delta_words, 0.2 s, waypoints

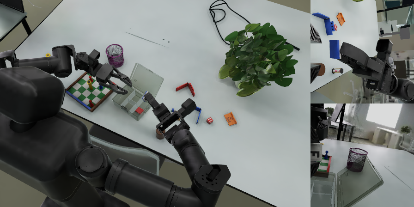R -24 1059 661, -48 27 83, 37 93 -9, 27. L -117 1054 706, 85 19 -49, -52 9 -85, 31. Camera 1236, 0 86 51, 100 0 0

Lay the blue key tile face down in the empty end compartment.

R left 26 up 11 away 10 tipaway 3 tipleft 6 close 11 L left 5 up 9 away 4 tipnear 3 ccw 1 tipright 5 close 1
